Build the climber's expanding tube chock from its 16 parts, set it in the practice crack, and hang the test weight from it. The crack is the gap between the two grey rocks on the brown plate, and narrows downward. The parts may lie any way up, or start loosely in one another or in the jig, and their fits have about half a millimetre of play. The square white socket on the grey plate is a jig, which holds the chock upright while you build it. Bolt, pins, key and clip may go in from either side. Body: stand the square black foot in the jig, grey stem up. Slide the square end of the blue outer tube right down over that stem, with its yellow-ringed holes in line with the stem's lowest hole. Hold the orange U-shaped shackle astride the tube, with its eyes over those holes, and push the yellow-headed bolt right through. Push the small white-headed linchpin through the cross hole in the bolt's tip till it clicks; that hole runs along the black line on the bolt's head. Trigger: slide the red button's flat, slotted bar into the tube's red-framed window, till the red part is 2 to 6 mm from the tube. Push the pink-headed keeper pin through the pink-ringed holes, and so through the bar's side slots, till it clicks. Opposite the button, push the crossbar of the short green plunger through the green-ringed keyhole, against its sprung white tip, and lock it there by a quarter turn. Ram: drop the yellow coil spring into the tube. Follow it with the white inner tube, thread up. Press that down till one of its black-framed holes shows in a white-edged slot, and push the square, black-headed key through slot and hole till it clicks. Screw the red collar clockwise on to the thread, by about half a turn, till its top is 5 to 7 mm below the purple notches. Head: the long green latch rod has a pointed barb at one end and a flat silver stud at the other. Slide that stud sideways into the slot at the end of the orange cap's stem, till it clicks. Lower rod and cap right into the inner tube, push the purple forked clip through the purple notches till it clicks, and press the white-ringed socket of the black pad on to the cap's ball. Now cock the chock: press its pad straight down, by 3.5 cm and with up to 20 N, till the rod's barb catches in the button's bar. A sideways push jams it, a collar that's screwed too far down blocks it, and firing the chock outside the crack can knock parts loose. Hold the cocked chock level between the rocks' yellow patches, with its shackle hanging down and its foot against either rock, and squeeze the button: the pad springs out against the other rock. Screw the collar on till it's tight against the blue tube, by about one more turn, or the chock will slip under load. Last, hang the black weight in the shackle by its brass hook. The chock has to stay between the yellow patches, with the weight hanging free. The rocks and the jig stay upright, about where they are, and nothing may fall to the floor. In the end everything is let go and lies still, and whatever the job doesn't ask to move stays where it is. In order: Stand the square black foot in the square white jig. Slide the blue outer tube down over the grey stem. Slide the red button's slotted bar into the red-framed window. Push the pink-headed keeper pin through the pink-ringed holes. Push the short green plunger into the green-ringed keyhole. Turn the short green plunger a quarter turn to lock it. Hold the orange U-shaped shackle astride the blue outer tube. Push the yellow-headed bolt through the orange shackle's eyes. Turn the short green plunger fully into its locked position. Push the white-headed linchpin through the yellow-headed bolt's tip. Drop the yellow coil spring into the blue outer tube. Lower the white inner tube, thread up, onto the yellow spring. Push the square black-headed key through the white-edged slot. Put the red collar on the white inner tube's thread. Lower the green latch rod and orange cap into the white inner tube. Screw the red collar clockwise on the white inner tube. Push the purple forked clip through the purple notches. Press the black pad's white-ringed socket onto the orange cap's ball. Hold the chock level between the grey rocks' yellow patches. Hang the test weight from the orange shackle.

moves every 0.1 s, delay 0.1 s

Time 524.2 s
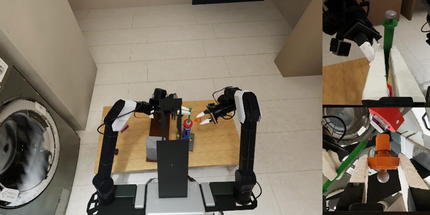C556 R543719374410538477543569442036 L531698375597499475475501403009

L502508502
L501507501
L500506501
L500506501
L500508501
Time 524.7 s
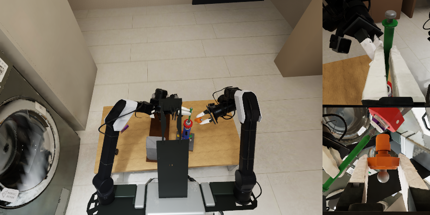C556 R543719374410538477543569442036 L532700375597500475475501403009

L499508502
L499508502
L499507501
L499505501
L499503501
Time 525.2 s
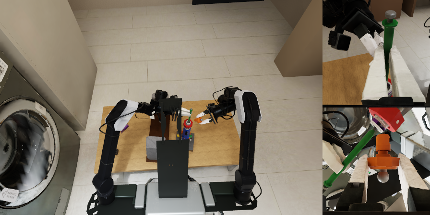C556 R543719374410538477543569442036 L532703375597501475475501403009

L499502501
L500502501
hold
hold
hold
hold
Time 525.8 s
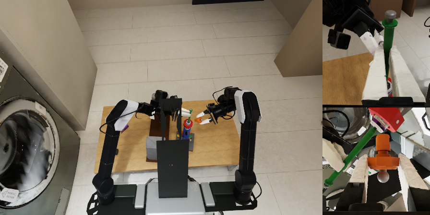C556 R543719374410538477543569442036 L532703376597501475475500403009

hold
L500508500
L499516500
L499525499
L499529499
L500529499
L500528499
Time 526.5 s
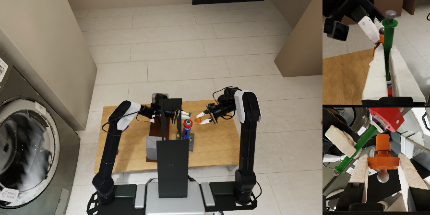C556 R543719374410538477543569442036 L532712376597500476476501403009

L500523499
L499519499
L499510499
L499504500
hold
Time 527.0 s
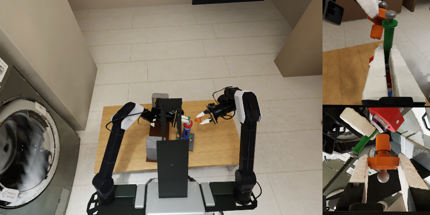C556 R543719374410538477543569442036 L532721375597501475475500403009

hold
hold
R497498504497500497490
R493495508493500493490
R486488515490502488490
R481483520487503485490
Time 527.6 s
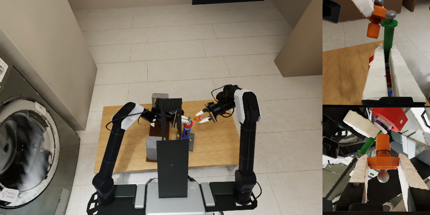C556 R542717377413543475548559435036 L532721375597501475475500403009

R475473524487508483490
R471467526485514480490
R471459523488519483490
R472456519490523487490
R481477507490518491490
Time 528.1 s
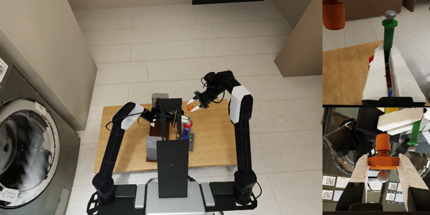C556 R530704388426564481539518410036 L532721375597501475475500403009

R489498499491512494490
R499519487491506494490
R504522479494500496490
R507512477496499498490
R505504482
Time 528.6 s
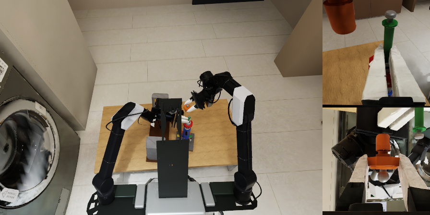C556 R527705384429569483526503404036 L532721375597501475475500403009

R503500490
R502500495
hold
hold
hold
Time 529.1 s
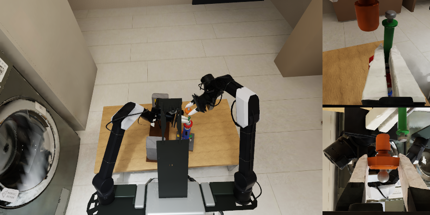C556 R528706381430569482526502404036 L532721375597501475475500403009

hold
R501500498
R502500496
R503500495
R503500495
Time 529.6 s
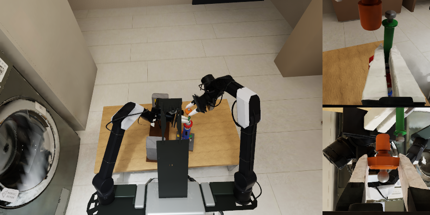C556 R528706380430569482526502404036 L532721375597501475475500403009

R502500497
hold
hold
hold
R501500498500500499490
R501500496
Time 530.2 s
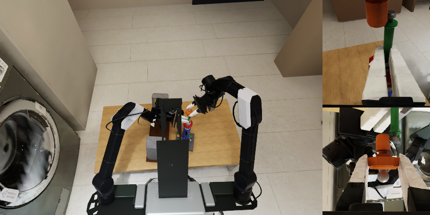C556 R529706379430569482526502404036 L532721375597501475475500403009

R501500495501500499490
R501500494
R500499495
R500500496
R500500497
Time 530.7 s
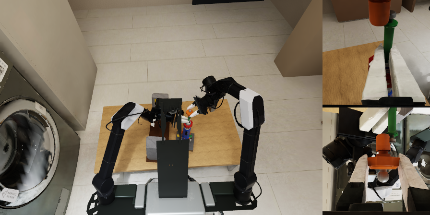C556 R529706378430570484526504403036 L532721375597501475475500403009

R500500497
R500500497
R500500497
R500500498
R500500498
R500500498
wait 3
R501500498
R501500496
R501500495
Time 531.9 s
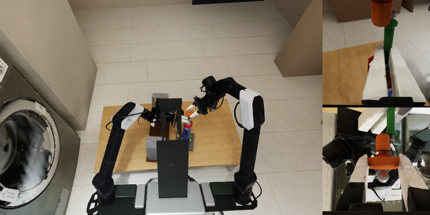C556 R529706377431570483526503404036 L532721375597501475475500403009

R501499496
R501499499501501500490
R501499499
R501498497
R501498496
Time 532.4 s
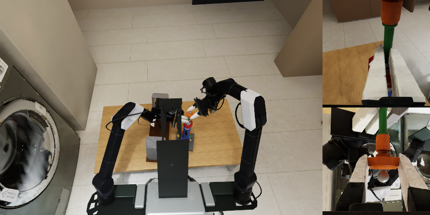C556 R530706375431570483526502403036 L532721375597501475475501403009

R501499497
R501500498
R501500498
R501499498
R501499498
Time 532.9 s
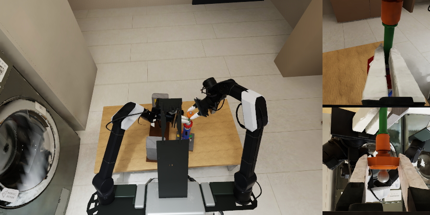C556 R530706375431571484526503403036 L532721375597500475475500403009

hold
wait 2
L500500501500500500516
L500500500500500500516
L500500499500500500512
R497501505 L502497495
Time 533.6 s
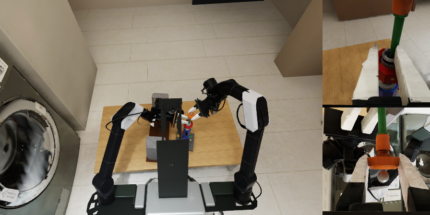C556 R531705373432571482526501403036 L531722376597501476476500403023

R498501505 L497496497
R498501504 L491497498
R499501503 L482497501
R499500502 L477497502
L480497502
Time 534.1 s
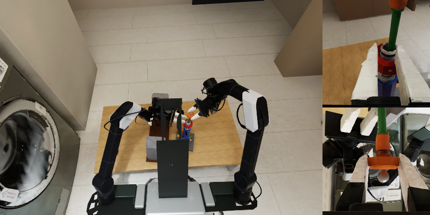C556 R530705374431571483526502403036 L526721378597501476476501403024

L486497501
L494498498
L499498496
L502498494
L502498494
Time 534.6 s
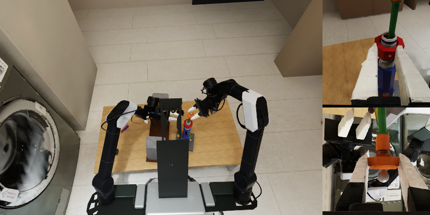C556 R530705374431571483526502403036 L520721380597502477477501403024

L502497495
L502497495
L502497496
L501498498
L501499498
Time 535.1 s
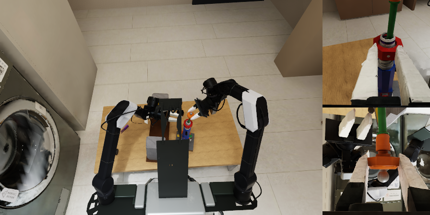C556 R530705374431571483526502403036 L520721379597501476476501403024

L501499498
hold
hold
hold
hold
R500502502500503500490
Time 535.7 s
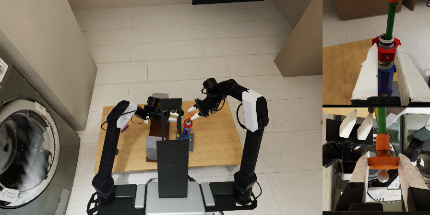C556 R530705374431571483526502403036 L520721379597501476476501403024

R499504504500506500490
R500507502500505501490
R501508501501504501490
R502512500
R502514500
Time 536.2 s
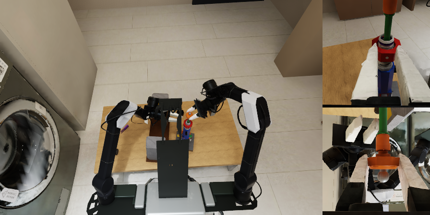C556 R529709375429570488519503402036 L520721379597501476476501403024

R502516500
R502516500
R502515500
R501515500
R501510500
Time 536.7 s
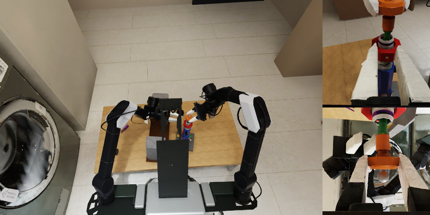C556 R529715375429570489518503402036 L520721379597501476476501403024

R502505500
R502501501
hold
hold
hold
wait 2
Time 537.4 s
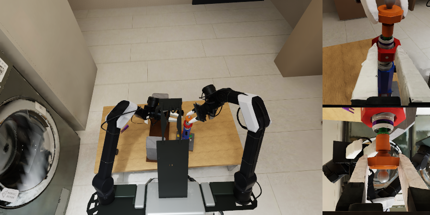C556 R529717375429570489518503402036 L520721379597501476476501403024

hold
hold
R500501500
R500502501
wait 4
R500503500
R500505500
R500507499
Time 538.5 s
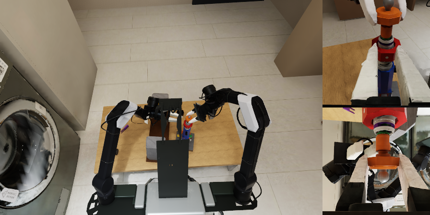C556 R529718376429570489518503402036 L520721379597501476476501403024

R500507499
R500507499
R500506500
R500504500
hold
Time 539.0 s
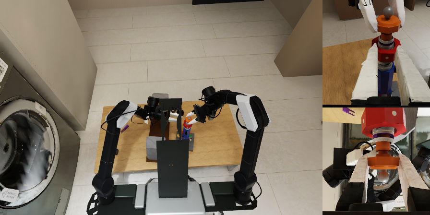C556 R529721376429570489518503402036 L520721379597501476476501403024

hold
hold
R500504500
R500509500
R500511500
R500511500
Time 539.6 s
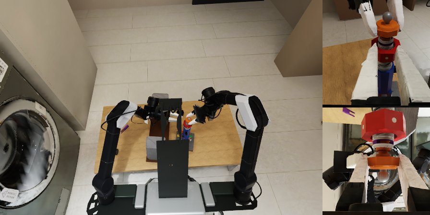C556 R529723376429570489518503402036 L520721379597501476476501403024

R500507500
R500506499
R500505500
R501505500
R501505500
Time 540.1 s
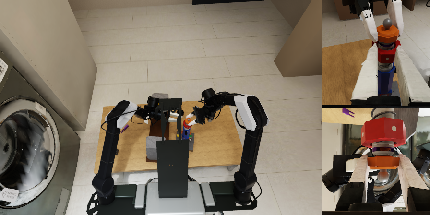C556 R529724376428569489518503402036 L520721379597501476476501403024

R500504500
R500504500
R500505500
R500504500
R500503500
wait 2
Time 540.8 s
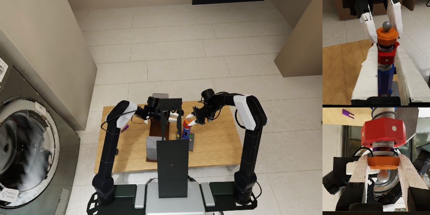C556 R529725376429569489518503402036 L520721379597501476476501403024

R500501500500499499490
R500502500500498499490
R500503500499498499490
R500503500499498499490
R500503500499498499490
R500503500500498499490
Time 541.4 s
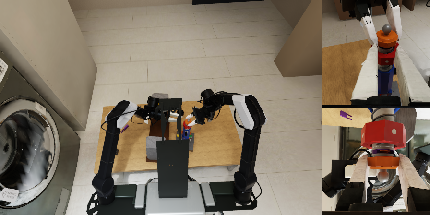C556 R529727376430570487521503402036 L520721379597501476476501403024

R500502500
hold
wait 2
R500500500500500499514 L497506507499498504500
R500500500500500500508 L495512514497495508500
R500500500500500500506 L488521527496490514500
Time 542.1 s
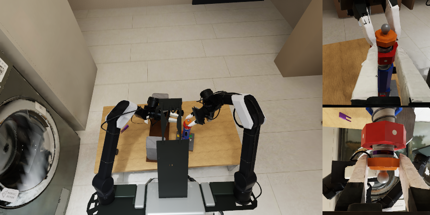C556 R529728376431571486522503403040 L520722379597504476477498403024

R499498500 L480529536495487519500
R505492501 L469536542493483524500
R511488502 L461541544491481527500
R514484503 L452540541491481527500
R513482505 L448538538492482527500
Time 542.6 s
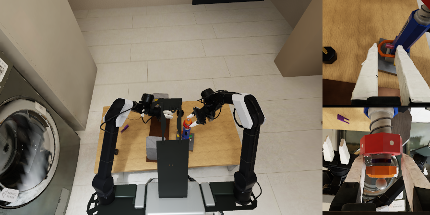C556 R532727375432572484523501403044 L507738396592540499507482402024

R508485504 L444537532492483527500
R503491503 L442536527492483526500
R501495501 L439537521492484525500
R501495501 L438538517492486524500
R501495501 L436537512492486523500
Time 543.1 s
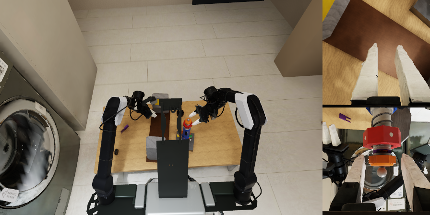C556 R534724376432572485523501403044 L479757408562578513543480412024

R500495501 L435536508492486523500
R500496501 L432532503491487523500
R500497501 L431529501491487523500
L435524498492488522500
L440519496493490520500
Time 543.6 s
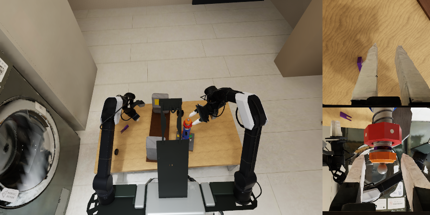C556 R534723377432571486522502403044 L447773410522597509568491427024

L451515495494492515500
L459513495495493512500
L476514497497496507500
L490515499499498503500
L497510500
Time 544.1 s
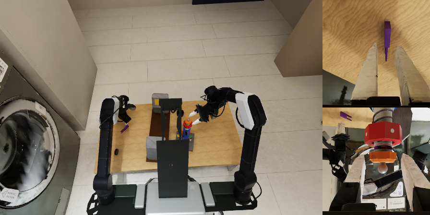C556 R534723377431571486522502403044 L428780407501600501576500435024

L498505501
L498502501
L498501500
hold
L498500501
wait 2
L500509499497500497500
L502518498493500494500
L501526497493500495500
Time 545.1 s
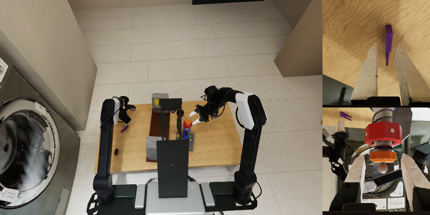C556 R534723377431571486522502403044 L428783407503600499577497436024

L502528497495500497500
L502520498497500498500
L501514500
L501507500
hold
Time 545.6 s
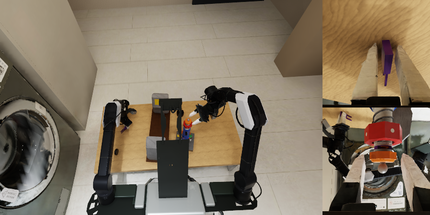C556 R534723377431571486522502403044 L429794406507599492577489437024

L500499501501501499476
L500499501501501499476
L500499500500500500489
L500500500500500500493
L501500500500500500493
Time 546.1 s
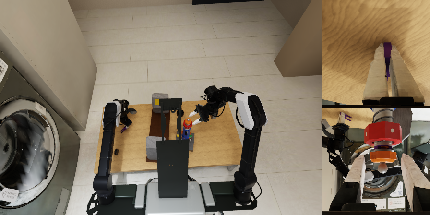C556 R534723377431571486522502403044 L429794406507599493576490436008

L500500500500500500492
L500490500
L500480500
L500474501
L500476502
L500487500
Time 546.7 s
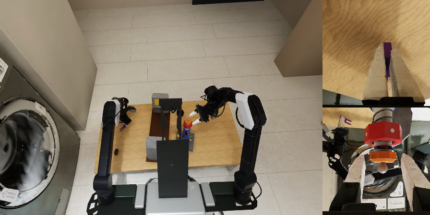C556 R534723377431571486522502403044 L429787407507600493576490436009

L501496499
hold
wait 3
R499497502503496500500 L507496503501499498492
R498494505507493499500 L514491507502497496492
R495488509513487497500 L526481512505494493492
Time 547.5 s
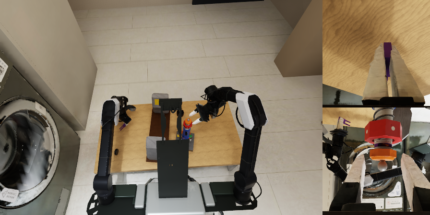C556 R535721377432572486525506403044 L430784407509599494577489438009

R492485510516482496500 L537472518507493491492
R490478511520477496500 L546460521508492488492
R491475510522474495500 L551455522508491485492
R493472507523473495506 L553450518507491484492
R494472505523472496506 L553448515507491484492
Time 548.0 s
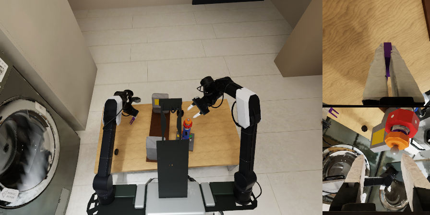C556 R533713382442581489556529422044 L446771414526597504583480448009

R496475502522471496508 L551445511505492483492
R498478501521471495505 L550443508504493482492
R499490500520471494508 L547442505503493482492
R498499502520471494506 L547441502502494481492
R498508502518470493508 L546441499500495480492
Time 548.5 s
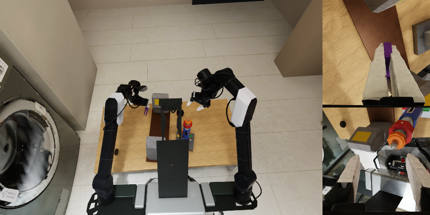C556 R534702384456590499589543483057 L473743418554583516581455462009

R497512502517470493505 L546441497499496479492
R497516502515469492508 L553450496496497476492
R498516501515469491506 L560459496494498473492
R498515501514471491500 L566483496490502472492
R498514499511473491500 L570504494487505471492
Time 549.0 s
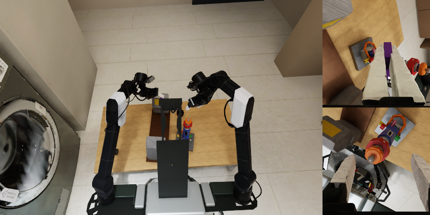C556 R535708387469595507586525544068 L499718418583553516556422473009

R499510499509478493500 L569520487484508473492
R498508499507482495500 L567523478483511474492
R499506498505487496500 L556518473485512477492
R498504499503491497500 L547516469487513481492
R498502499501495499500 L531512469490511487492
